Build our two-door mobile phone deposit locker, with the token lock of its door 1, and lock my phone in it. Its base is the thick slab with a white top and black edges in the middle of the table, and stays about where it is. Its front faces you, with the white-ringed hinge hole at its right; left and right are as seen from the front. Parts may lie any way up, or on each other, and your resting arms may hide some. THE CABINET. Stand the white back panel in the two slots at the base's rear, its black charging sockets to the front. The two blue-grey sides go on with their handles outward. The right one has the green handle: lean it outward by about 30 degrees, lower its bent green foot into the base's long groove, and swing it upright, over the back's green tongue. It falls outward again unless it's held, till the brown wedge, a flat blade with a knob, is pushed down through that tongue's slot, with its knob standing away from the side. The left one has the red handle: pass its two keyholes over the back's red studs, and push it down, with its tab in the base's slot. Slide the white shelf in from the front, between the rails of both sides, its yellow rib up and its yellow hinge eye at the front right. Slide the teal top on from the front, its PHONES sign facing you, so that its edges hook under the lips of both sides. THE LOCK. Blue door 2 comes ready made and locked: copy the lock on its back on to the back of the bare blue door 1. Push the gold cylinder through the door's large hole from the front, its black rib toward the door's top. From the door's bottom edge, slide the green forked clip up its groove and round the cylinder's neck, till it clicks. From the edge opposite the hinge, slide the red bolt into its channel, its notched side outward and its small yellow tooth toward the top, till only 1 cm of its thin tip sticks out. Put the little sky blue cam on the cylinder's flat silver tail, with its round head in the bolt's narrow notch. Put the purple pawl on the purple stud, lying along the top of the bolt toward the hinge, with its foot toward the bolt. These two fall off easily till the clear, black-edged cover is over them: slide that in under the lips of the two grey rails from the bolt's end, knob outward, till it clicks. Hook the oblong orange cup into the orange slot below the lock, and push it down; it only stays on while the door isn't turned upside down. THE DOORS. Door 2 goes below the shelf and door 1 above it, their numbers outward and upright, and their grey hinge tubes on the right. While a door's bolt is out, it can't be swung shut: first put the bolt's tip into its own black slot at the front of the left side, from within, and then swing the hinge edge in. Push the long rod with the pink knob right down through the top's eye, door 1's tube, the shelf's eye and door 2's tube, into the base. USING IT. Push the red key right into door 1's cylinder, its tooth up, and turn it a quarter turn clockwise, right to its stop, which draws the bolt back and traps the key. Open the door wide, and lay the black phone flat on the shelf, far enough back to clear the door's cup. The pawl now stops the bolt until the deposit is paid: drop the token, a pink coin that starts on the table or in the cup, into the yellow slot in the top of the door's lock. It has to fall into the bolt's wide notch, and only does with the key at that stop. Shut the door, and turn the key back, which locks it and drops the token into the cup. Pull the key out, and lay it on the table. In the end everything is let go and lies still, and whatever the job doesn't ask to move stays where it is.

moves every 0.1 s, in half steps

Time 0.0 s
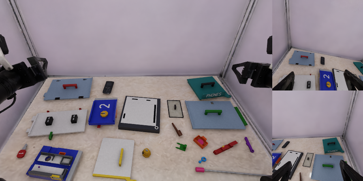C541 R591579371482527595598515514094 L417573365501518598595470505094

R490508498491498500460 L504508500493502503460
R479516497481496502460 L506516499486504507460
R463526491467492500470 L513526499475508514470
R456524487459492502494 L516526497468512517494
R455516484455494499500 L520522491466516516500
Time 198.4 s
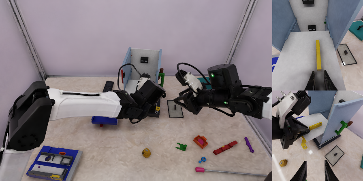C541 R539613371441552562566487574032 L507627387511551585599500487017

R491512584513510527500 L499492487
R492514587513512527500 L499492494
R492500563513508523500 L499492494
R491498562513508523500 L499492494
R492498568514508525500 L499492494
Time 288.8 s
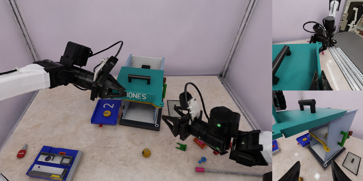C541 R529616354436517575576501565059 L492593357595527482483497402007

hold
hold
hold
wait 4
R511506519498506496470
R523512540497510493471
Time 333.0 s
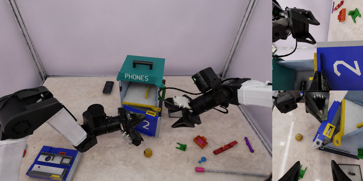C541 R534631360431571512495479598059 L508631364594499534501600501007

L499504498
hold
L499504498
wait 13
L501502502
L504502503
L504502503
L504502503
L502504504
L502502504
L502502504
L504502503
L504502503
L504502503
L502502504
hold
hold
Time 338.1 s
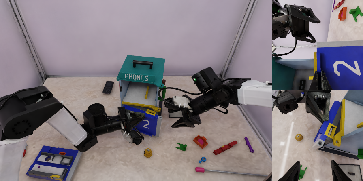C541 R534631360431571512495479598059 L508631365593499536501600499007

L491500509504492498500
L490500507504492498500
L493500503504494498500
L494500501
L496500497
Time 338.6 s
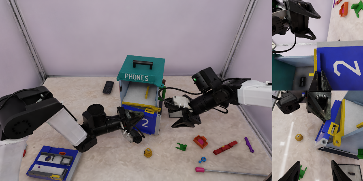C541 R534631360431571512495479598059 L506631367592499540502600500007

hold
hold
hold
hold
hold
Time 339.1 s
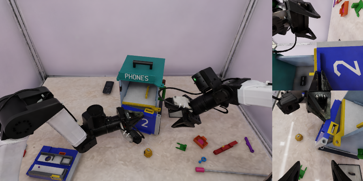C541 R534631360431571512495479598059 L506631367592498540502600501007

hold
L502500499
L501500502500498500500
L500500504500494500500
L497500508500492500500
L493500512500488500500
L493500512500488500500
L493500510500490500500
L496500506500494500500
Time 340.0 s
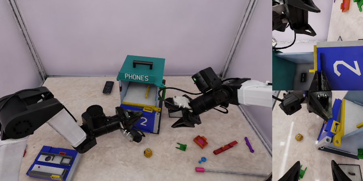C541 R534631360431571512495479598059 L505631369590498544502600501007

hold
hold
hold
L503500505500492500500
L503498507498488501500
L507498510498484501500
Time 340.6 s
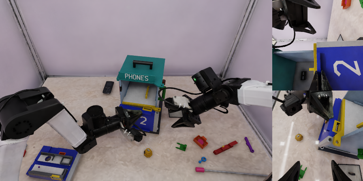C541 R534631360431571512495479598059 L505631370588498548502600501007

L511500510498484501500
L511500510498486501500
L512498512498486501500
L511498510498490501500
L511500508498494501500
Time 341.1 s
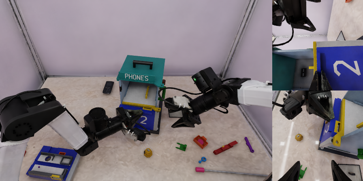C541 R534631360431571512495479598059 L505631370584498555502600501007

L511500508
L510500507
L510500507
L510500507
L508500503
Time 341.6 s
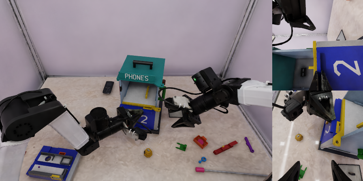C541 R534631360431571512495479598059 L506631371583498556502600501007

L506500499
hold
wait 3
L504500498
L505500497
L504500498
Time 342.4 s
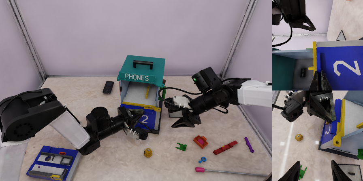C541 R534631360431571512495479598059 L507631371583498556501600501007

hold
hold
hold
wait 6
L500500500500500500514
L500500500500500500508
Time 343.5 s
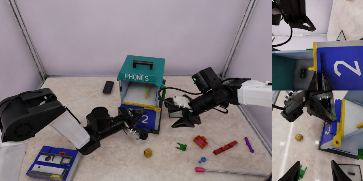C541 R534631360431571512495479598059 L507630371583498556502600501015

L500500500500500500505
L497504499
L497506499
L497506499
L497506499
L497506499
L497506499
L497506499
L497506499
L497504499
L497504499
L497506499
L497504499
L497504499
L497504499
L497504499
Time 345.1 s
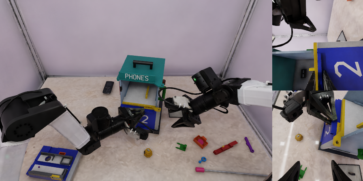C541 R534631360431571512495479598059 L507630371583498556502600501016

hold
hold
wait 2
R502498490505494496500 L481500491
R501496479508490489500 L458500482
R502494462513482481500 L439492473496496500500
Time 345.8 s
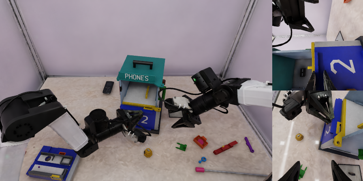C541 R534631359432572511493479597059 L504632369583499555501600501016

R504492447519474474500 L428480470490494498500
R501490442522470467500 L420460480476490496500
R501492442525468464500 L419434492466486489500
R497502446523468459500 L420430498456482487500
R494512450519468456500 L420448498448480487500
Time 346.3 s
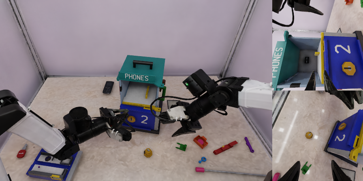C541 R530629348442581508470470591059 L490622364580502559505599489016

R486522460518470454500 L421482497440478490500
R478536468515470451500 L421508497433478494500
R472554478510472447500 L420518500431476495500
R466558485509474445500 L420514500431476495500
R465562496508474446500 L421512497432474492500
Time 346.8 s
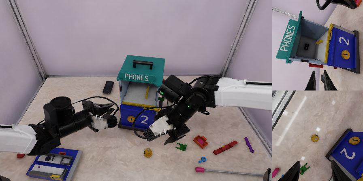C541 R520634342462592504446474580059 L476615363574515566516591462016

R467566500507474444500 L424512494434474491500
R476574505505474445500 L427504495435472489500
R482578508502474444500 L429492494439470487500
R497580508499476450500 L429478496440470484500
R508580507499480456500 L428474492443468482500
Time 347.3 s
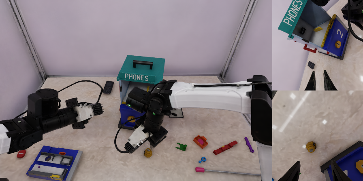C541 R509647344486599502431488571059 L463613363564532570530573439016

R521574501498486468500 L425476486443468482500
R525566497500490476500 L425480482443468482500
R520542495499492485500 L426480475443468482500
R517528494501492488500 L429478471444468480500
R521524492501494488500 L433478465446468479500
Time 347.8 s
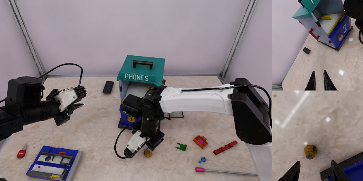C541 R509654345492600502428493569059 L449608362553545572550552431016

R522524490500494487500 L434480463447468476500
R524524489498494486500 L436480462447468476500
R525524488498494486500 L439480460449468475500
R524524489498496486500 L460486466460478481500
R522520490497498488500 L467488467465480481500
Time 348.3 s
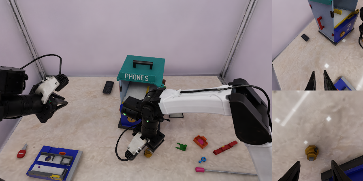C541 R510656345495600502426495567059 L437605358544557569569529433016

R514512493498498492500 L469490468467482482500
R509502496 L468484473469480481500
R504498500 L469478477474480481500
L478482477476484482500
L482486480477486484500
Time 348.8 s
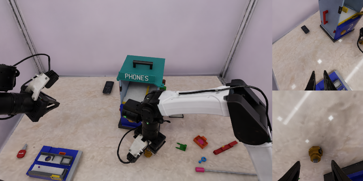C541 R512657344498600501425498567059 L431604356539564566578514440016

L484486481480488485500
L489486485483490488500
L489484485485490487500
L490484487485490487500
L490484489488490488500
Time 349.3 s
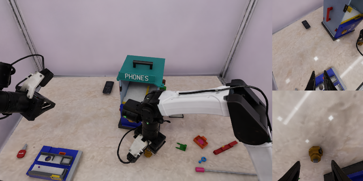C541 R512657344498600501425498567059 L427604355537567564583506445016

L498484490490494489500
L501486488494498492500
L502484490494500492500
L503484492497500493500
L503482492497500493500
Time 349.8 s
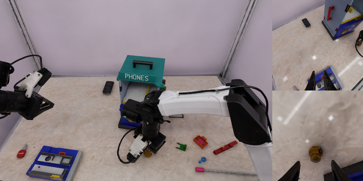C541 R512657344498600501425498567059 L427603354537569563585503447016

L504484494
L502492495
L501498497
hold
hold
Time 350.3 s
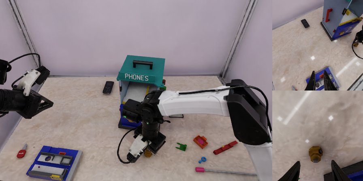C541 R512657344498600501425498567059 L427602353539568562585500447016

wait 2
R501510502
R501520502500502500500
R503522501
R499524503
R495524504
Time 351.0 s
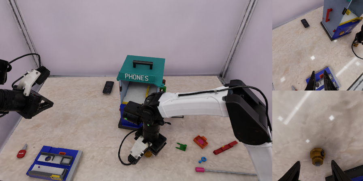C541 R513659343499600501425499567059 L427602353539568562585500447016

R494526505
R494526505
R495530503
R496534502
R498532501
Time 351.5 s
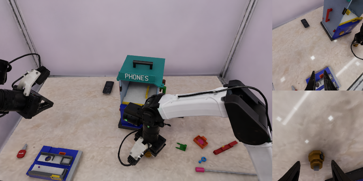C541 R512661344497600502426497567059 L427602353539568562585500447016

R498530501
R498526501
R498522501
R500522500
R500520500
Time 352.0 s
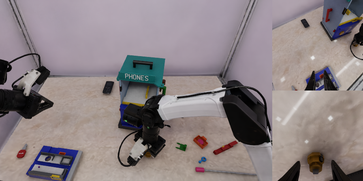C541 R512663344497600502426497567059 L427602353539568562585500447016

R500518500
R500512500
R500504500
hold
hold
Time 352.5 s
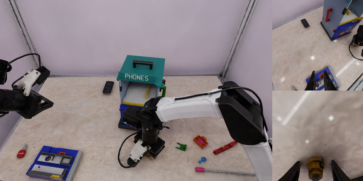C541 R512665344498600501425498567059 L427602353539568562585500447016

R500498500500500500460
R500498500500500500460
R500498500500500500460
R500498500500500500467
R500498500500500500467
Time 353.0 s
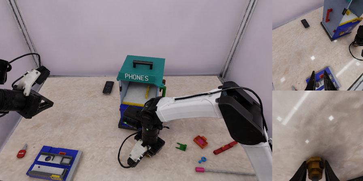C541 R512665344498600501425498567033 L427602353539568562585500447016

R500498500500500500467
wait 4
R502472499
R502446499
R498432496500514500490
R490420498502526504490
R483428497503540507490
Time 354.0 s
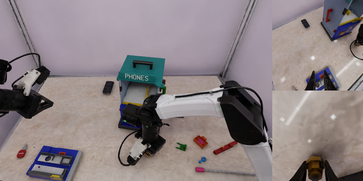C541 R513661343501600500430501571033 L427602353539568562585500447016

R484442494503550507490
R482452491503556507490
R477454489506558508490
R473456490507560510490
R472458491507562510490
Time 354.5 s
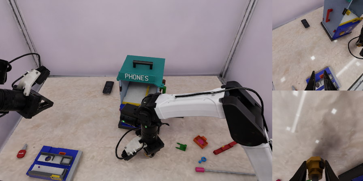C541 R512659341503600500455501589033 L427602353539568562585500447016

R472458493505562511490
R471458494505562511490
R472460493505562511490
R472462491505562511490
R473466490504562509490
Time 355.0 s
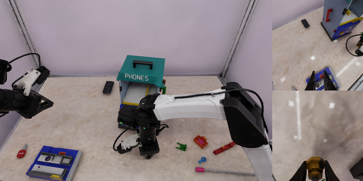C541 R510658339502600501488500599033 L427602353539568562585500447016

R472464491504562509490
R472466493504562509490
R472468493504562509490
R473472490504564509490
R473474490504564509490
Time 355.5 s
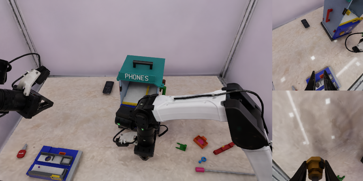C541 R508657337502600501523498597033 L427602353539568562585500447016

R473474490504562509490
R472474493504562509490
R472474493504562509490
R472474493503562507490
R472476491503562507490
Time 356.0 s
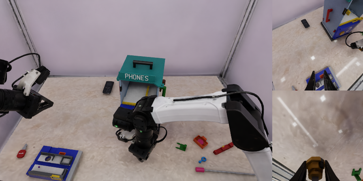C541 R506655335501600502555498584033 L427602353539568562585500447016

R473478490503562507490
R476484491503562505490
R478488490502562504490
R478502495502552504490
R479514497503542505490
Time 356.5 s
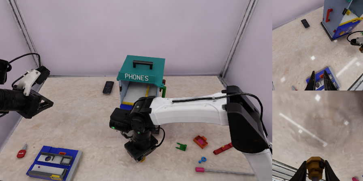C541 R504654333501600502579498561033 L427602353539568562585500447016

R482520500502530504490
R483524501504520505490
R488526499504512503490
R492530497503506501490
R493528499
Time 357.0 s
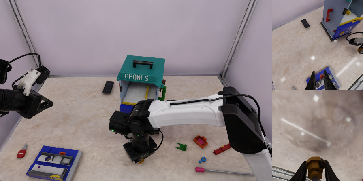C541 R503658333500600502585499553033 L427602353539568562585500447016

R491528500
R491528500
R494522501
R494516501
R493510499
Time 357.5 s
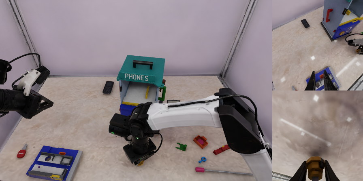C541 R502660333500600502585499553033 L427602353539568562585500447016

R494508501
R496508500
R496508500
R496508500
R497506499
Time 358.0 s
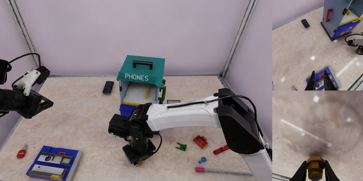C541 R502661333500600503585499552033 L427602353539568562585500447016

hold
hold
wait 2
R502504499
R502510499
R500512500
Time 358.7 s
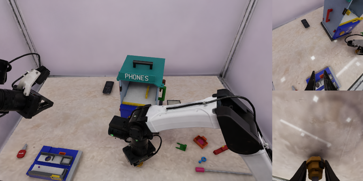C541 R502662332500600504585498552033 L427602353539568562585500447016

R497514499
R496516500502500504490
R497516499
R497512499
R494502501
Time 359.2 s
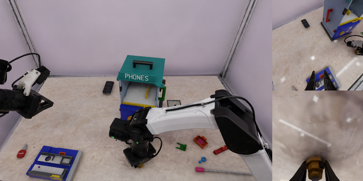C541 R502665332500600504585498552033 L427602353539568562585500447016

R496502500
R496502500
R496502500
R496502500
R496502500
R496502500
R496502500
R496502500
R496502500
R496502500
R496502500
R496502500501500502514
R496502500501498502513
R496502500501500502513
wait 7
